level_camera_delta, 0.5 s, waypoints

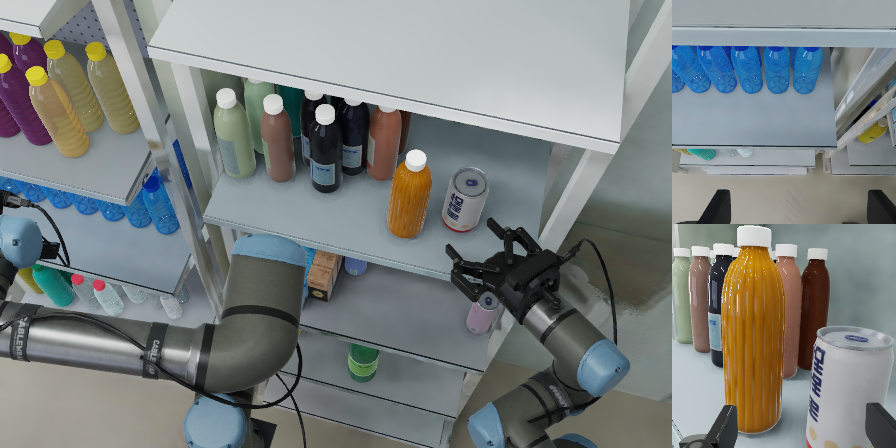R 223 990 562, -53 13 84, 84 -6 54, 84. L -556 1094 603, 14 87 47, 97 -1 -25, 88. Camera 1505, 0 86 51, 100 0 0

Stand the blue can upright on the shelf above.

R400550420479448463499 L500500500500500500500
